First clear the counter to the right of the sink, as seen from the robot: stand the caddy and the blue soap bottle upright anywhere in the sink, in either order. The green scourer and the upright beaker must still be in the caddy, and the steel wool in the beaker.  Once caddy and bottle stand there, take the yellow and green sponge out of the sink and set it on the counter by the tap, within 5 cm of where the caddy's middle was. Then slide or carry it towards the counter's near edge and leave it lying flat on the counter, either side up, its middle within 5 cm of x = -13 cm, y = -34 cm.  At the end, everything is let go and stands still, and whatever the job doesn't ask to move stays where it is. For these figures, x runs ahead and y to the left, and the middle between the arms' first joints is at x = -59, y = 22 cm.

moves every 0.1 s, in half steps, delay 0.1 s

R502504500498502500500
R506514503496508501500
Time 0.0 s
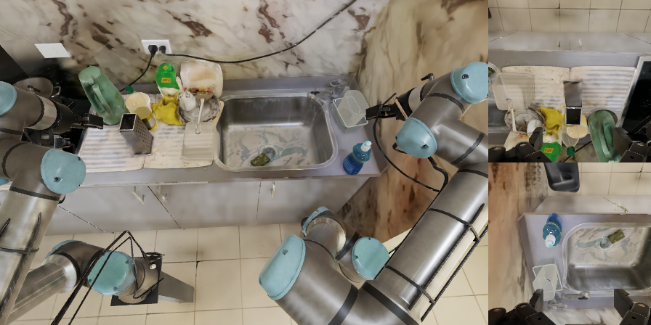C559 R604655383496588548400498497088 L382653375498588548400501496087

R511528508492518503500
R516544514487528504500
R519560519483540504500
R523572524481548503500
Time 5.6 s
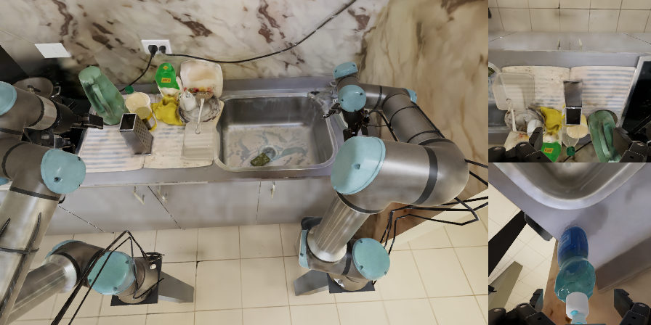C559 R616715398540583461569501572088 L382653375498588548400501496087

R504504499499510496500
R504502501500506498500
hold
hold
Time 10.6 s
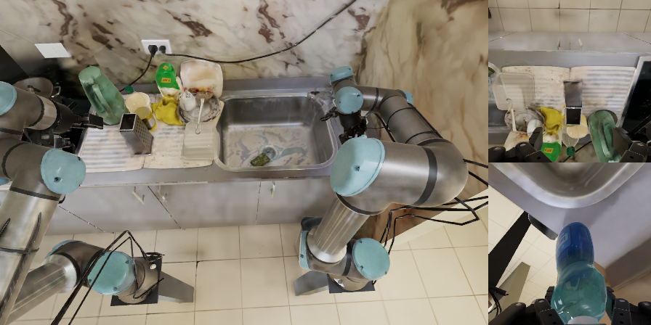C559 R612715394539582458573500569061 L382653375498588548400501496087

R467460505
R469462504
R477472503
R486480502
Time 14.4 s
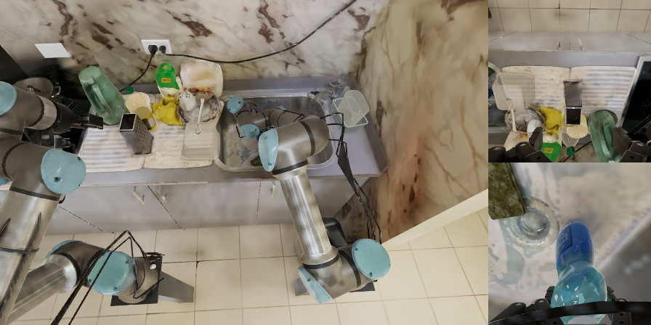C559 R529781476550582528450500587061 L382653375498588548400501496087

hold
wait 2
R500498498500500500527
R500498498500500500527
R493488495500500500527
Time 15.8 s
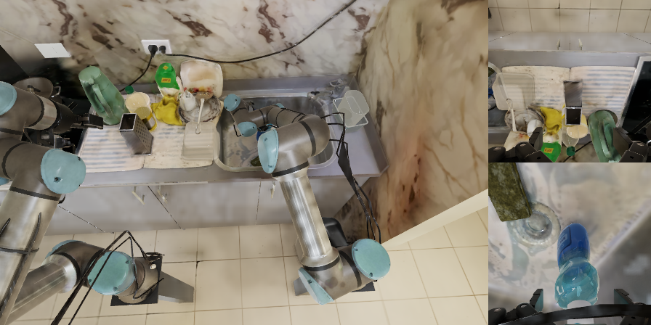C559 R526774474550582528450501587087 L382653375498588548400501496087

R492490497
R494494497
R496496497
R496496499
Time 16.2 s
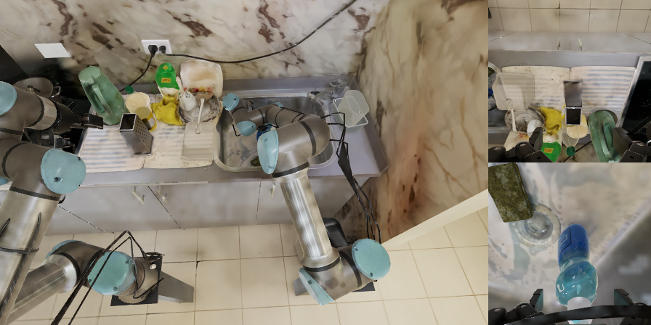C559 R525773473550582528450501587087 L382653375498588548400501496087

hold
hold
R494468471
R488410413
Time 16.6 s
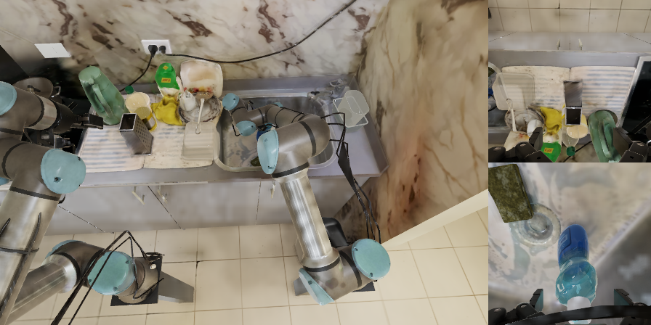C559 R524772473550582528450500587087 L382653375498588548400501496087

R489384381
R491398394
R495430422
R498462455
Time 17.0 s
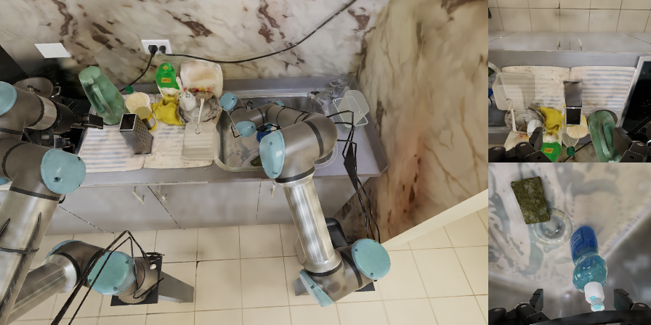C559 R523760461550582528450500587087 L382653375498588548400501496087

R501482478
R501492490
R503498494
hold
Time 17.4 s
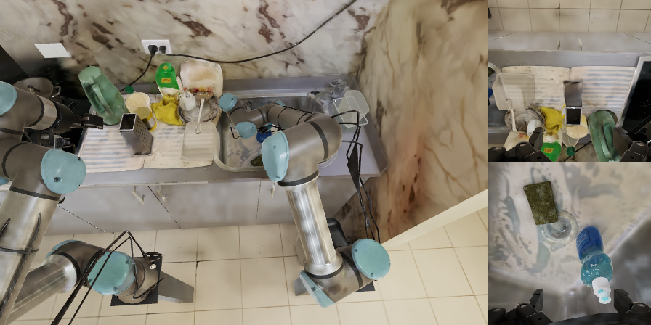C559 R523758458550582528450500587087 L382653375498588548400501496087

hold
hold
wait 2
R525494506502502502500
R595476512501508504500
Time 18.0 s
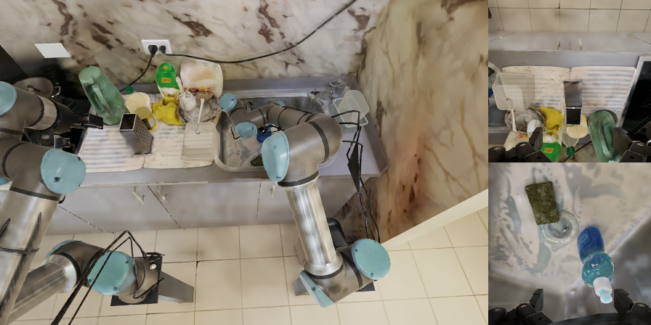C559 R523758458550582528450500587087 L382653375498588548400501496087

R696452513501516510500
R803424498504524515500
R768434495502522512500
R702450489503516508500
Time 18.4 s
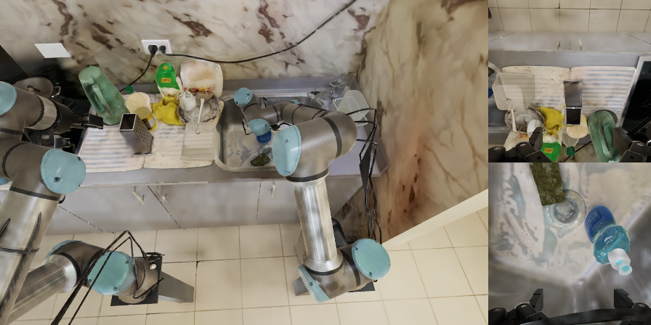C559 R548752460548584526457498590087 L382653375498588548400501496087

R744442463504520511500
R804428425508526511500
R763438429506522511500
R699454440507516507500
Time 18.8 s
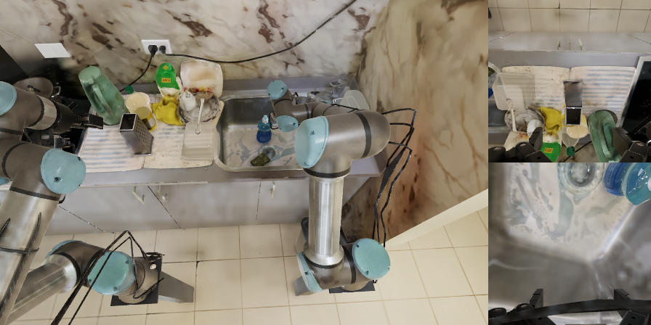C559 R579744455547585523465494594087 L382653375498588548400501496087

R715450412507518507500
R734448383509520507500
R695456397509518505500
R689458384509518505500
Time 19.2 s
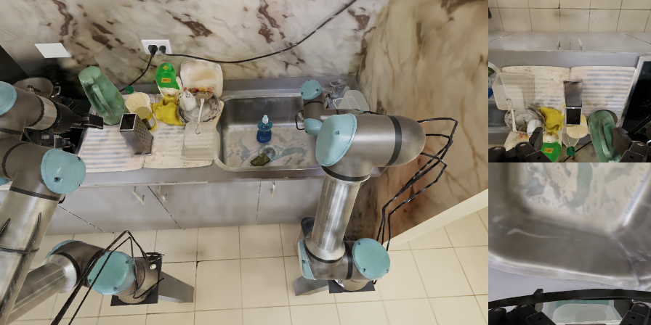C559 R605738444546586522473490596087 L382653375498588548400501496087

R644468402508514503500
R600478428506510503500
R562486452504506501500
R532492474
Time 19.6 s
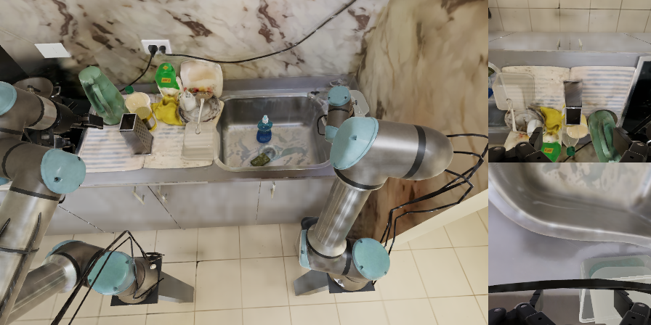C559 R622734434546586522478487597087 L382653375498588548400501496087

R514496488
R507498495
hold
hold
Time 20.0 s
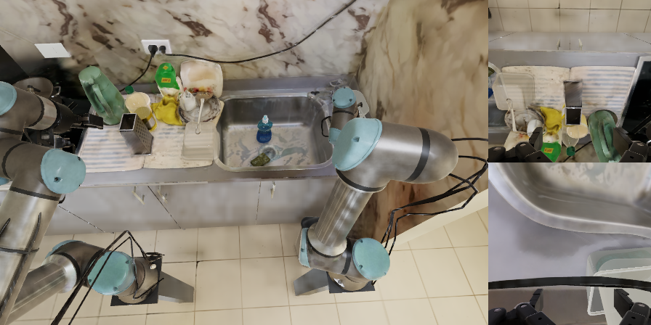C559 R624734432547585523479486597087 L382653375498588548400501496087

hold
hold
hold
R501506510500500500460
R503510521500498500460
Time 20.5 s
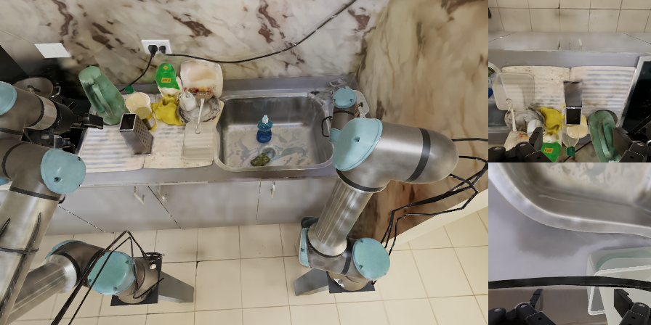C559 R624734432547586523479486597087 L382653375498588548400501496087

R506514531500498500460
R507518535
R507518537500498500460
R505516535500498500464
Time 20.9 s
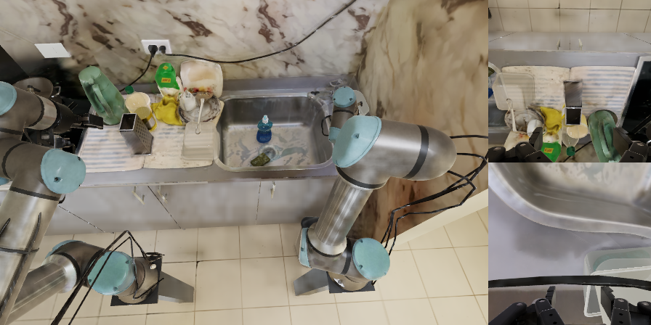C559 R624736435546586523478486597047 L382653375498588548400501496087

R506514531500498500477
R507516523500498500477
R508518517500500500487
R508520513
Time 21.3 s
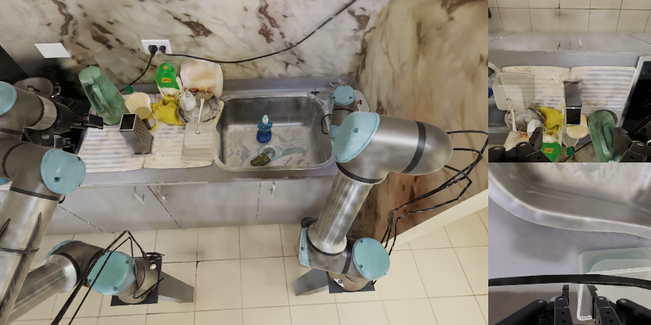C559 R625737439546586523477486596024 L382653375498588548400501496087

R509520509
R509518507
R509516507
R509516505
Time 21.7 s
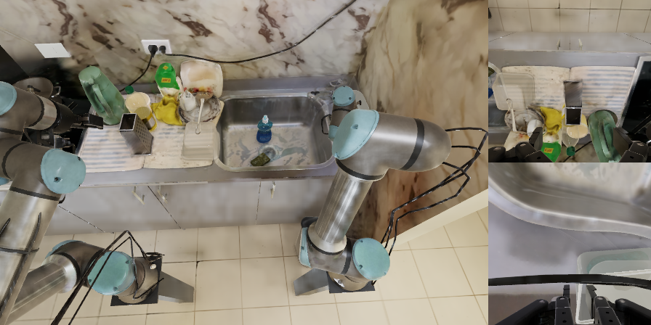C559 R626739439546586523478486596024 L382653375498588548400501496087

R507514505
R507514505
R507512505
R505512505
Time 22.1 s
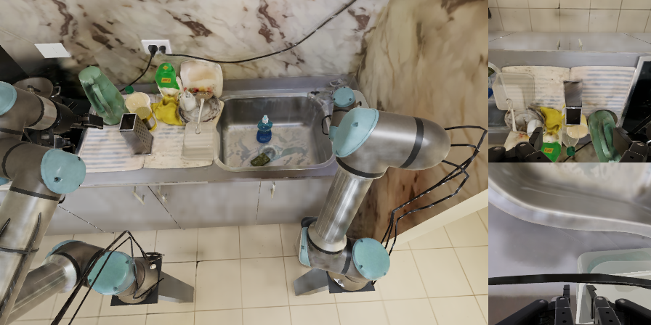C559 R627741440546586523478486596024 L382653375498588548400501496087

R505510505
R506510503
R506508503
R506508503
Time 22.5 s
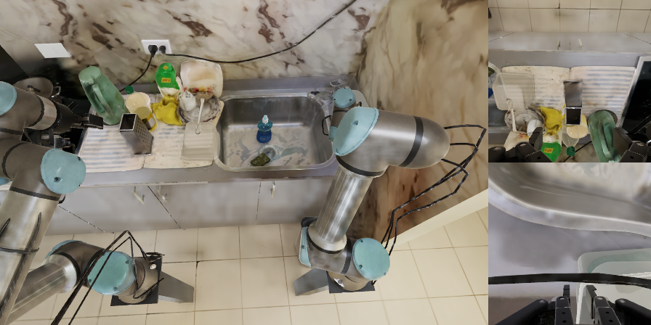C559 R627742440546586523478486596024 L382653375498588548400501496087

R504508503
R504510503
R503510505
R503510505
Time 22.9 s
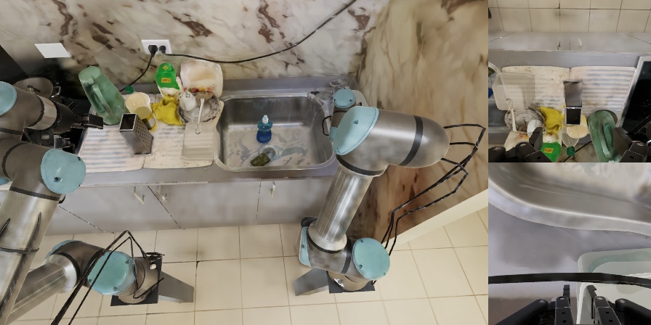C559 R628743440546586523478486596024 L382653375498588548400501496087

R505510505
R505508505
R504506503
R502504502
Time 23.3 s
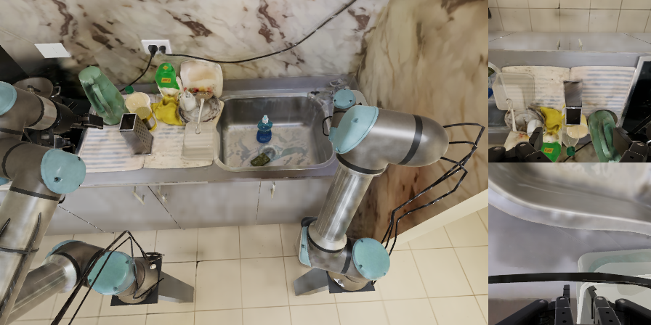C559 R628744441546586523478486596024 L382653375498588548400501496087

hold
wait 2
R500502500500500500476
R500500500500500500476
R500498498500500500476
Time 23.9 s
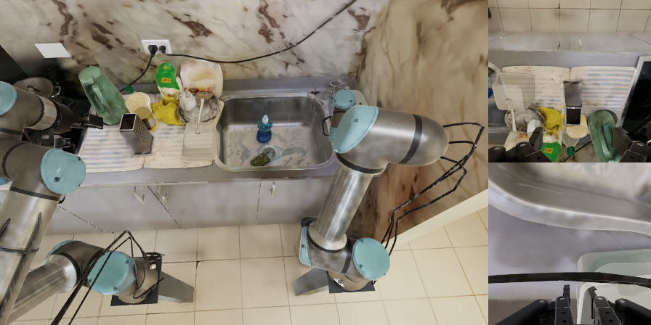C559 R628744441546586523478486596024 L382653375498588548400501496087

R500496498
R498496498500500500489
R499496496
R496486489
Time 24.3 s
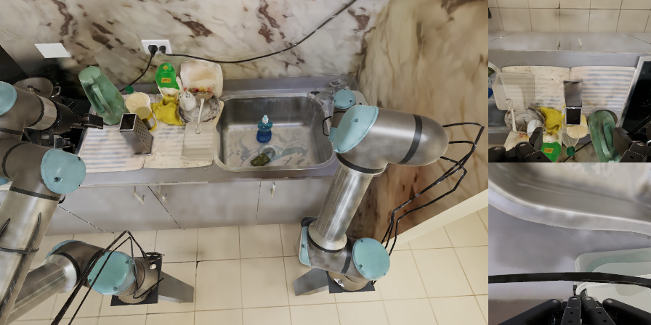C559 R628744441546586523478486596000 L382653375498588548400501496087

R494476483502500500500
R491468476504500501500
R490464472506500503500
R488460472506500503500
